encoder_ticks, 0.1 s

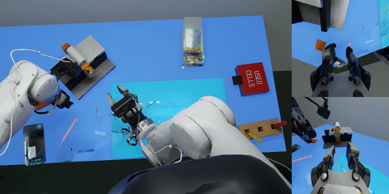R joints -175 117 99 -85 88 12 -84, 459 86 108, 88 47 -6, 48 -88 0, 36. L joints 8 -46 2 -79 7 -9 -71, 460 260 83, 0 -6 -100, -68 -73 4, 29. Camera 191 26 1005, 25 -5 -97, -19 -98 0
55,3383,3179,1080,3049,2186,1097,36,2135,1526,2073,1151,2133,1951,1237,29

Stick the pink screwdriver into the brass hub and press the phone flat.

55,3383,3179,1080,3049,2186,1097,35,2141,1509,2093,1130,2134,2005,1194,28
